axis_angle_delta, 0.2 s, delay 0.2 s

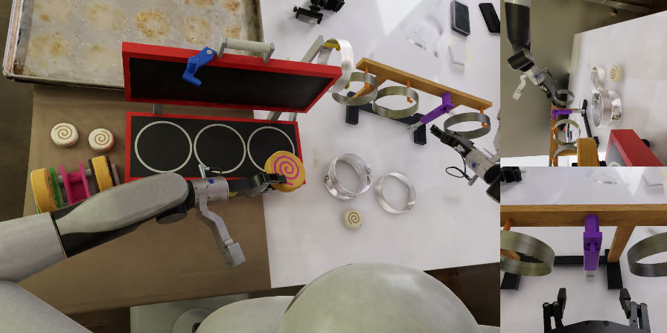R 461 -621 178, 76 -20 -62, -26 -96 0, 69. L 335 -96 161, 13 -97 -19, -15 17 -97, 27. Camera 153 203 864, 29 -31 -91, -11 -95 29

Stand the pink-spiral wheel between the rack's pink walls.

right position: 0.0 0.0 0.0; gripper: 6.9
left position: 2.8 4.3 0.9; rotation: 0.25 -0.29 0.92 5.7; gripper: 0.0
